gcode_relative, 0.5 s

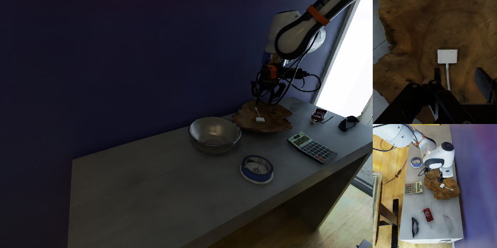R 604 108 104, 1 0 -100, 66 75 1, 50. Camera 162 782 458, 72 -44 -53, -53 -85 -1

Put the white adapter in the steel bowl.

G91 G1 X0.0 Y0.4 Z-0.4 A0.0 B0.0 C0.0 S49.6
